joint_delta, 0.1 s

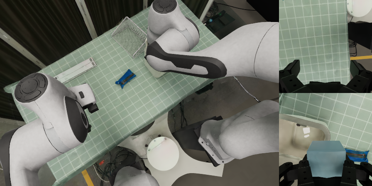R joints 7 -9 8 -141 0 133 128, 449 -126 226, 2 -1 -100, -38 92 -2, 39. L joints 0 -40 1 -154 1 112 46, 322 259 304, -4 0 -100, -100 0 4, 85. Camera 141 113 964, 24 -12 -96, -47 -89 0

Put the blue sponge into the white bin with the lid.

R475506481515508479536461
